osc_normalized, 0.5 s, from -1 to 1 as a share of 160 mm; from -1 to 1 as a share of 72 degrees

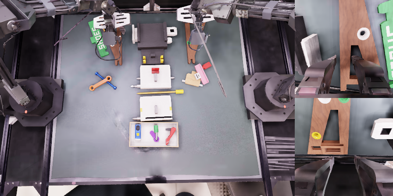R 335 -164 75, 37 0 -93, -1 100 -1, 34. L 307 145 22, 5 -15 -99, -1 99 -15, 29. Camera -160 30 802, 21 0 -98, -2 -100 0

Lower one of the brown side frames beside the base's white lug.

[0.000, 0.000, 0.000, 0.000, 0.000, 0.000, -0.24, 0.002, 0.000, 0.000, 0.000, 0.000, 0.000, -0.05]
